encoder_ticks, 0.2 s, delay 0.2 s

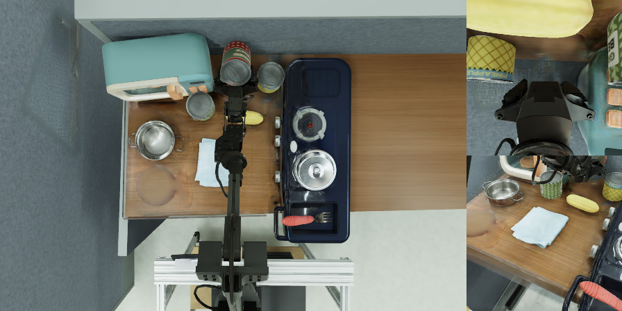R joints -1 36 3 5 -12 176, 527 -10 63, 87 -6 -48, 4 100 -5, 51. Camera 348 -10 748, -2 2 -100, -2 -100 -2
2037,2459,2079,2102,1915,4047,51

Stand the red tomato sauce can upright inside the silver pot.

2035,2453,2075,2076,1905,4068,50
